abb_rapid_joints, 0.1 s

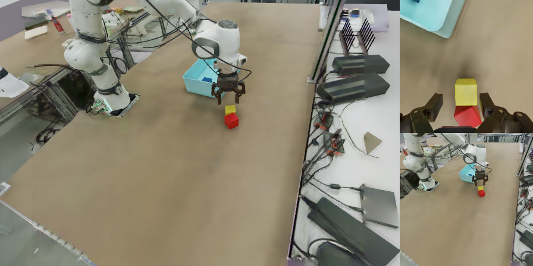R joints 12 29 -2 -107 1 136 -101, 629 118 80, 0 0 -100, 93 37 0, 64. Camera 886 -596 734, -35 56 -75, 90 41 -11
MoveAbsJ [12.0,29.0,-1.5,-106.8,0.6,135.8,-101.0], vmax, fine, tool0;
g_MoveTo 64.0;

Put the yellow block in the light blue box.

MoveAbsJ [11.6,30.1,-1.5,-105.9,0.8,136.3,-101.7], vmax, fine, tool0;
g_MoveTo 63.9;
